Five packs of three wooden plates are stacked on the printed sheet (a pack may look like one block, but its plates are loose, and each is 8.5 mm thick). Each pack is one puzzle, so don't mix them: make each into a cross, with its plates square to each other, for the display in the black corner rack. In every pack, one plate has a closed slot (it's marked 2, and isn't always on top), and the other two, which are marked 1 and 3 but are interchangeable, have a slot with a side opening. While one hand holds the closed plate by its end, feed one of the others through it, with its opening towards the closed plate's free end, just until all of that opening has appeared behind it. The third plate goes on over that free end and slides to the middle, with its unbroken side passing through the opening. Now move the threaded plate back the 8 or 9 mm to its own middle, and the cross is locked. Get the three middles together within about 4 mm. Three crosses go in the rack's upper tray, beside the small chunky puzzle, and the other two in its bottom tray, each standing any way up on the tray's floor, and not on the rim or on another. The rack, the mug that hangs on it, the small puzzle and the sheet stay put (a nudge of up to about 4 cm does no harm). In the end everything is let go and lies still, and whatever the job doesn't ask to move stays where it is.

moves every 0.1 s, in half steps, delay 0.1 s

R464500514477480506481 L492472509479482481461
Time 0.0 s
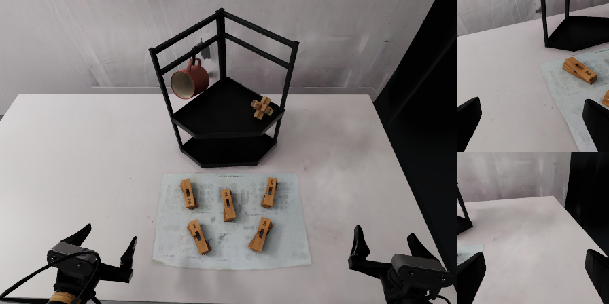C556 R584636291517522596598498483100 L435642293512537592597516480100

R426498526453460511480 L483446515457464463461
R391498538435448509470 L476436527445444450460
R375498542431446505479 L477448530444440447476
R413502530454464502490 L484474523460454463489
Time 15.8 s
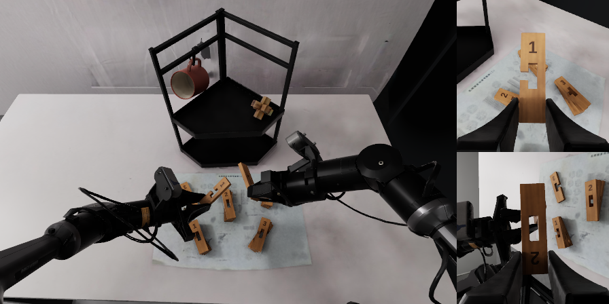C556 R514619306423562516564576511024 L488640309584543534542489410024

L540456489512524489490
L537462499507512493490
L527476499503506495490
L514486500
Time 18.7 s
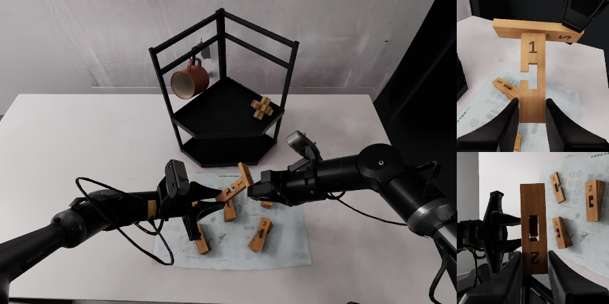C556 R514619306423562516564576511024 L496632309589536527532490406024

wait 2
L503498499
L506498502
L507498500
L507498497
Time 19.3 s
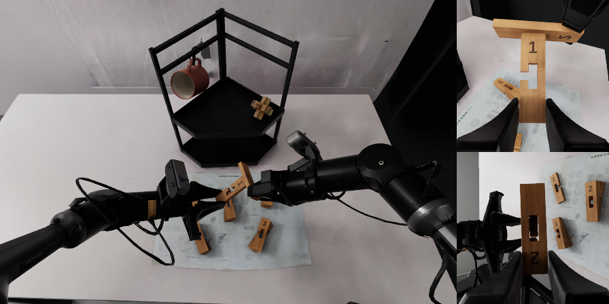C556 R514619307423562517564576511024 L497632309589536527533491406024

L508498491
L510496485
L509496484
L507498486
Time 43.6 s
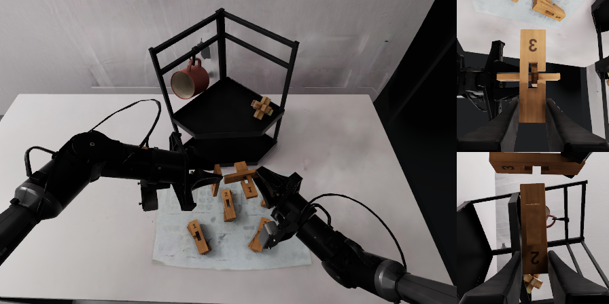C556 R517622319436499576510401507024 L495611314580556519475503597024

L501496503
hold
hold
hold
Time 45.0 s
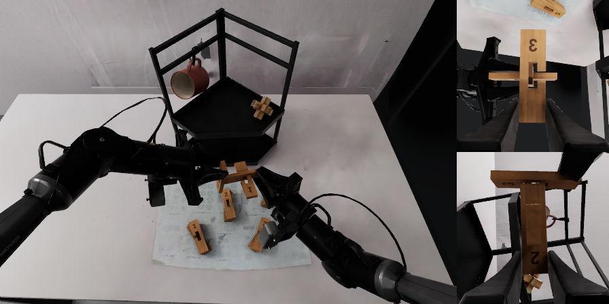C556 R517622319436499576510401507024 L498612316581555518476504597024

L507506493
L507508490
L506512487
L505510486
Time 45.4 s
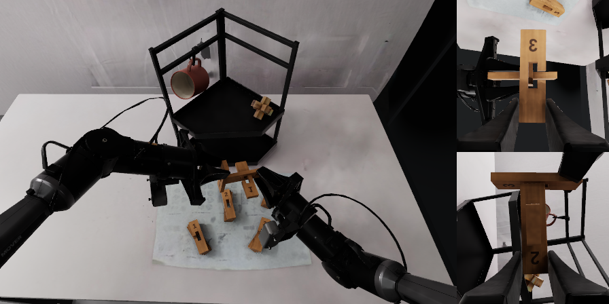C556 R518622320436499577510401507024 L498612317581555519475504597024

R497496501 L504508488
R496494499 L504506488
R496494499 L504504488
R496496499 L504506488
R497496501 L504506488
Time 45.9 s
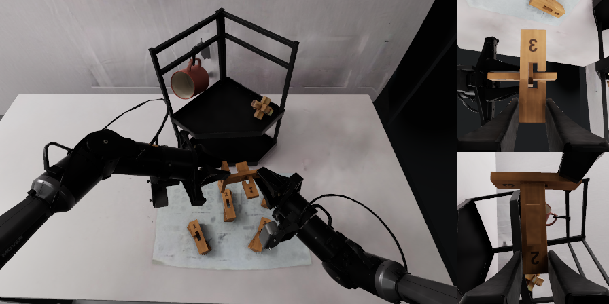C556 R518622320436500577509401507024 L498613316581555519474504597024

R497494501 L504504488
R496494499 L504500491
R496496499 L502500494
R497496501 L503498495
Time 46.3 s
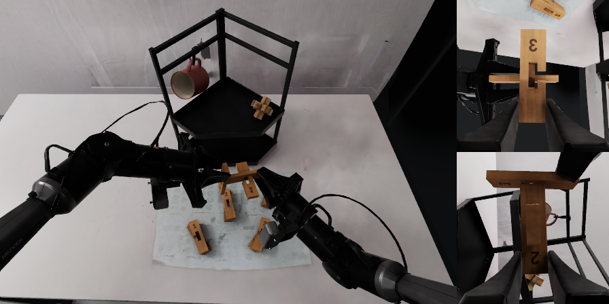C556 R518622320436500577509401507024 L498614316581556519474504596024

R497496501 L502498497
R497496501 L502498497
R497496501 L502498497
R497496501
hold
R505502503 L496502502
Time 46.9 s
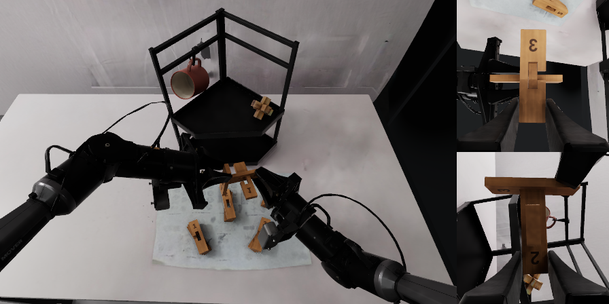C556 R516622319435499576509401506024 L499613315581555519475504597024

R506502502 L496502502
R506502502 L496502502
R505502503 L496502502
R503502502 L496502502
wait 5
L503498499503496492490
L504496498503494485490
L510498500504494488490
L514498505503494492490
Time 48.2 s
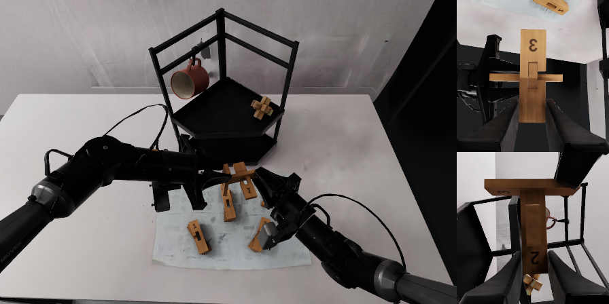C556 R516622319435499576509401506024 L499613315584551520474505596024

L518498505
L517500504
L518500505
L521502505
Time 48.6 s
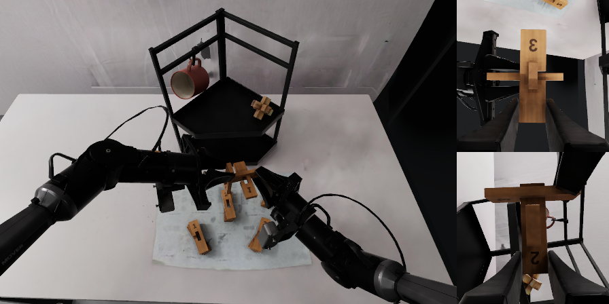C556 R517621319435498576510401506024 L501613316584550522472503596024

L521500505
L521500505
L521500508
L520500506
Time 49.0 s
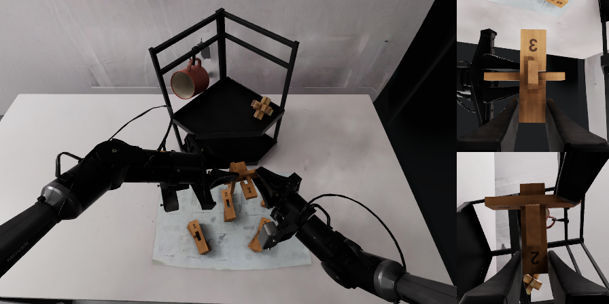C556 R517622319435499576510401506024 L503614316583550522473503596024

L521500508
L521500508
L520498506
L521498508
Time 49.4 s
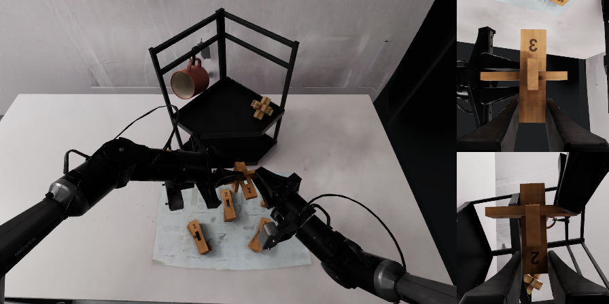C556 R517622319435499576509401507024 L505614317583551522473503596024

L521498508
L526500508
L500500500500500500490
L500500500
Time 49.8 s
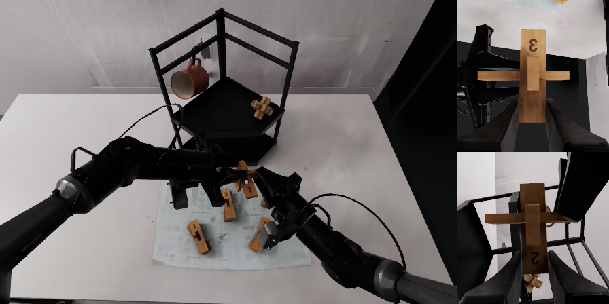C556 R517622320436499577509401507024 L507614318583551522473503596024

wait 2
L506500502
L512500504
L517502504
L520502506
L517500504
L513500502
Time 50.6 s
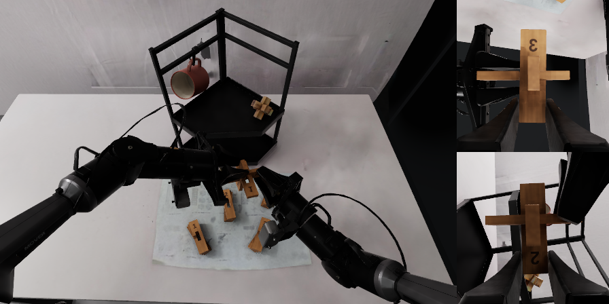C556 R518622320436499577510401507024 L508615318583551522472503596024

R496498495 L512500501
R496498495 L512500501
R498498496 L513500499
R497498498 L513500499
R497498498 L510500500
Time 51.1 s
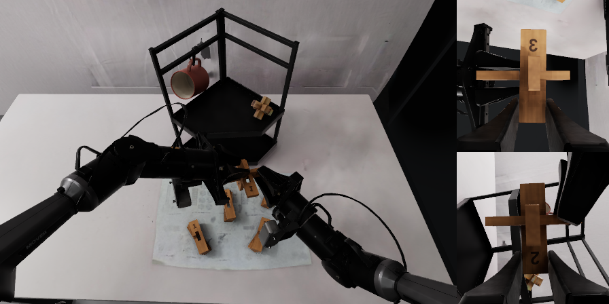C556 R518622320437499577510401507024 L508615319583551523472503596024

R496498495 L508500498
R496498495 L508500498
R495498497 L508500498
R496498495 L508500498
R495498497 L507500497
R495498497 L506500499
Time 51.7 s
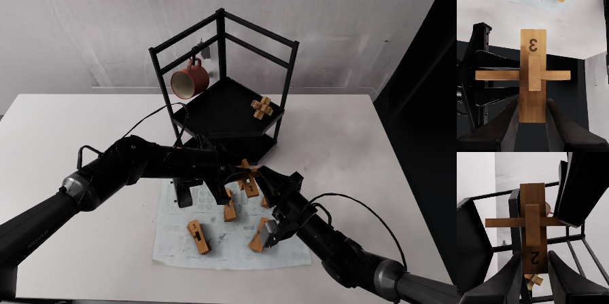C556 R518622320437499578510401507024 L509615319583551523472503596024

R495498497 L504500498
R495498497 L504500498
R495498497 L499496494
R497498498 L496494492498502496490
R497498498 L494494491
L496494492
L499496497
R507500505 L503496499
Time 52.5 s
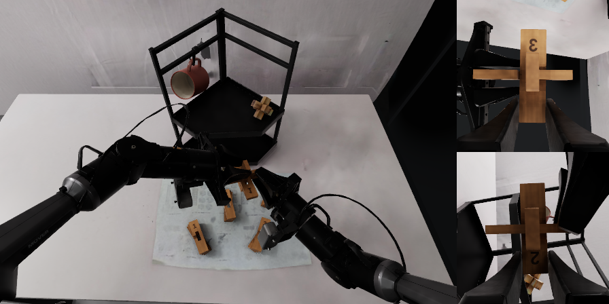C556 R517622319435499576509401507024 L509615318584550521473504596024

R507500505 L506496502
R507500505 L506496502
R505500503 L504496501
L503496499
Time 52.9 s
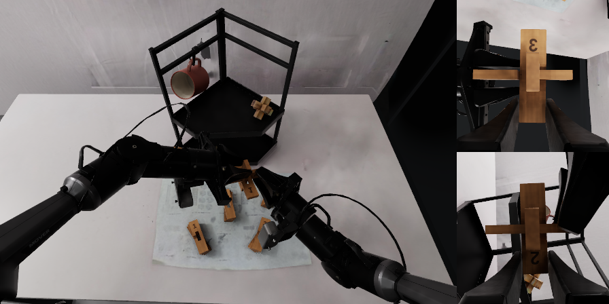C556 R517622319436499577509401507024 L509615318584550522473503596024

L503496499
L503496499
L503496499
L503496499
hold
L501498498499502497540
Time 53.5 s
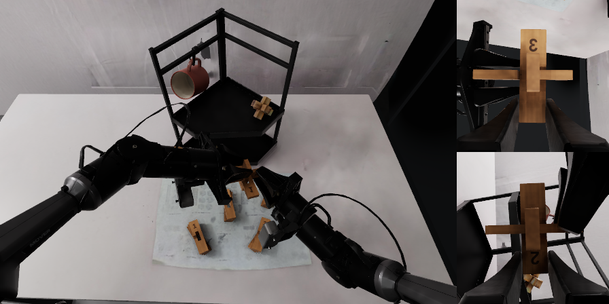C556 R517622320436499577510401507024 L510614319584550522473504596024

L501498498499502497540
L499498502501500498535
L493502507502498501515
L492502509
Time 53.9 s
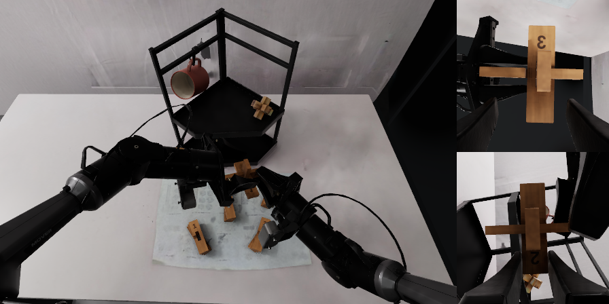C556 R517621320436499577510401506024 L511614317585549520475506597070

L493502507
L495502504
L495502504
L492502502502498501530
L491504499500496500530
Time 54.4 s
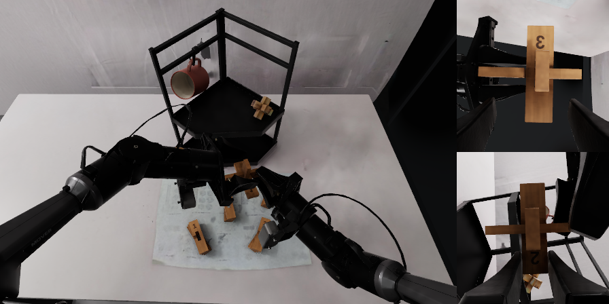C556 R517621320436499577510401506024 L511614318585549520474505596084

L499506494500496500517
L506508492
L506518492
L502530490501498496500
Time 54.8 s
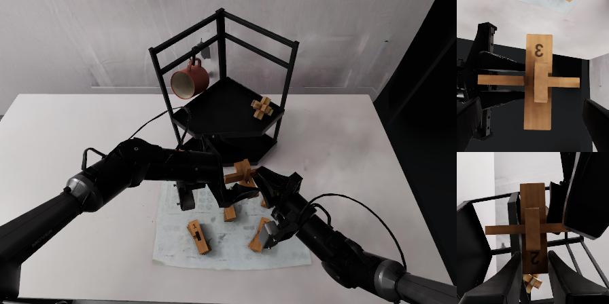C556 R517621320436499577510401506024 L511616317584549521473505596099

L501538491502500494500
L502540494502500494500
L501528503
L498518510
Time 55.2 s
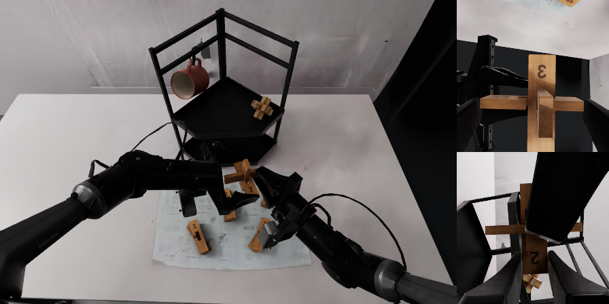C556 R517621320436499577510401506024 L510622316586547521474504596099

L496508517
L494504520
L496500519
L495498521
